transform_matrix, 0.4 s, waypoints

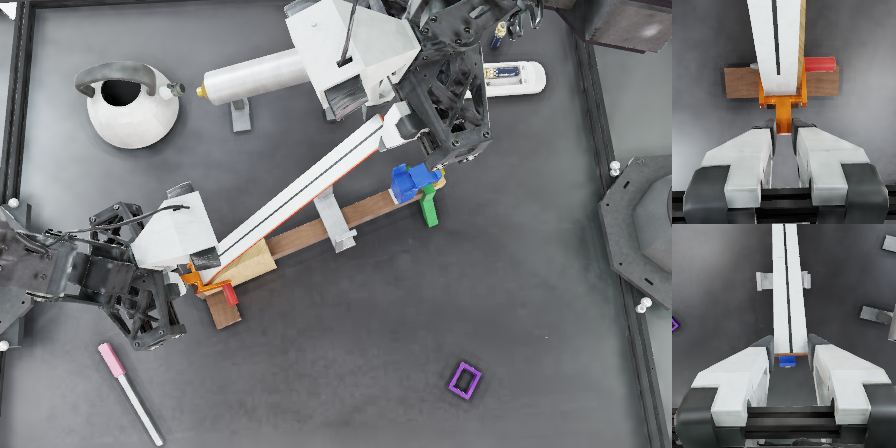R 59 -60 280, -10 30 -95, 95 32 1, 26. L -32 174 87, 9 -24 -97, -94 -34 0, 11. Camera -164 -5 782, 26 -2 -97, -7 -100 0
right matrix: -0.307 0.947 -0.098 0.059 0.897 0.322 0.303 -0.060 0.319 0.005 -0.948 0.280; gripper: 0.026
left matrix: 0.325 -0.942 0.088 -0.032 -0.911 -0.337 -0.237 0.174 0.253 -0.003 -0.968 0.087; gripper: 0.011

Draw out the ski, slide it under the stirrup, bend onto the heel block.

right matrix: -0.254 0.956 -0.148 0.074 0.818 0.294 0.494 -0.099 0.516 0.004 -0.857 0.235; gripper: 0.000
left matrix: 0.324 -0.942 0.088 -0.032 -0.911 -0.336 -0.238 0.173 0.254 -0.002 -0.967 0.087; gripper: 0.000
